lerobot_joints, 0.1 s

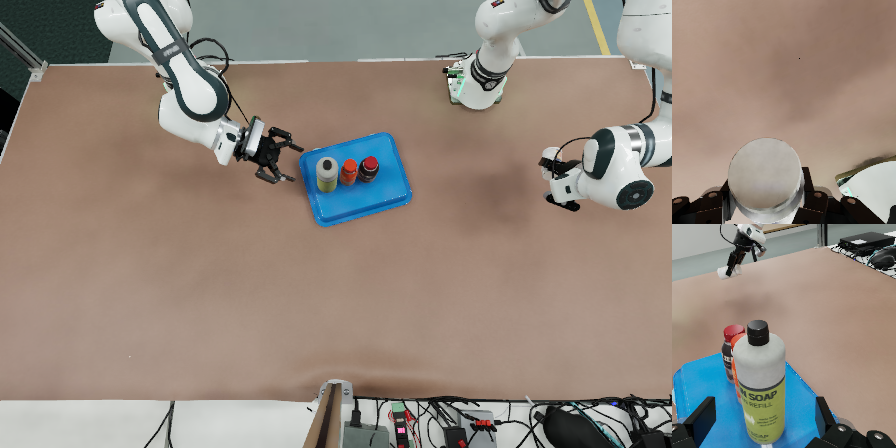R joints 9 1 28 -140 105 143 -125, 401 -91 217, 14 85 -51, 96 -25 -15, 84. L joints 19 16 -7 -125 14 103 27, 349 669 115, -64 7 -77, -32 -93 18, 52. Camera 864 33 1038, -33 -2 -94, 0 100 -2
{"right_j1.pos": 9.2, "right_j2.pos": 0.6, "right_j3.pos": 28.3, "right_j4.pos": -140.2, "right_j5.pos": 105.1, "right_j6.pos": 142.9, "right_j7.pos": -124.8, "right_grip.pos": 94, "left_j1.pos": 19.3, "left_j2.pos": 15.6, "left_j3.pos": -6.8, "left_j4.pos": -125.4, "left_j5.pos": 14.5, "left_j6.pos": 103.3, "left_j7.pos": 27.0, "left_grip.pos": 57}

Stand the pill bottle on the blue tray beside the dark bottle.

{"right_j1.pos": 7.4, "right_j2.pos": -9.9, "right_j3.pos": 25.6, "right_j4.pos": -146.9, "right_j5.pos": 95.4, "right_j6.pos": 137.4, "right_j7.pos": -115.0, "right_grip.pos": 93, "left_j1.pos": 20.0, "left_j2.pos": 8.7, "left_j3.pos": -9.1, "left_j4.pos": -130.3, "left_j5.pos": 7.1, "left_j6.pos": 103.5, "left_j7.pos": 37.1, "left_grip.pos": 12}
